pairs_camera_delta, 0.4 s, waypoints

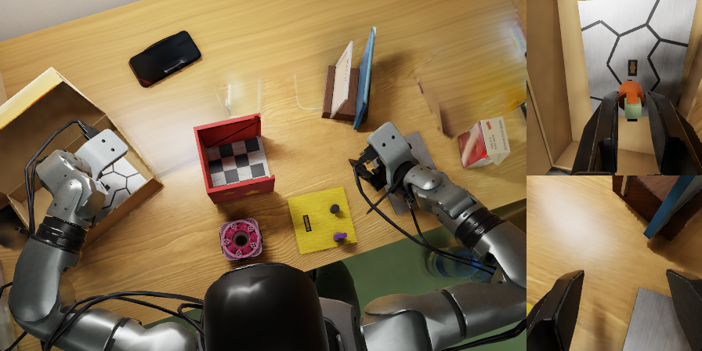R 188 -44 929, -46 -41 79, 78 -62 14, 57. L -293 14 877, -5 10 99, 72 70 -3, 17. Camera 942, 0 -19 -98

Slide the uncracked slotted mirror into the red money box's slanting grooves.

R: position x=+23 y=-14 z=+5 rotation rx=+1.0 ry=+1.5 rz=+6.7 grip=+5 | L: position x=+0 y=+0 z=+0 grip=-17
